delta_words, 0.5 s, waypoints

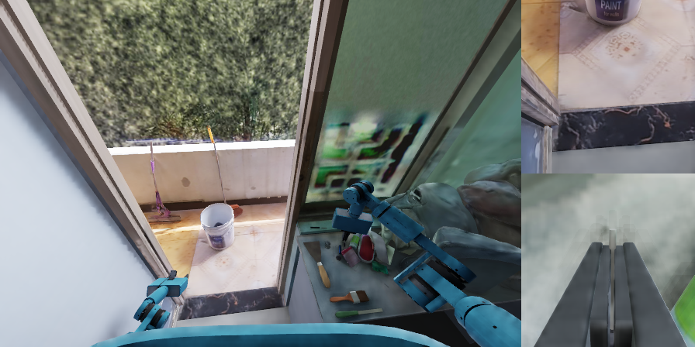R 387 718 512, 0 100 0, 96 0 -28, 1. L -427 956 448, -2 71 70, 100 2 2, 72. Base. Camera 742, 0 57 82, 100 1 0

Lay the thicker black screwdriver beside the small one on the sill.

R left 6 up 26 away 7 tipaway 0 close 1 L right 0 tipaway 0 B500500500
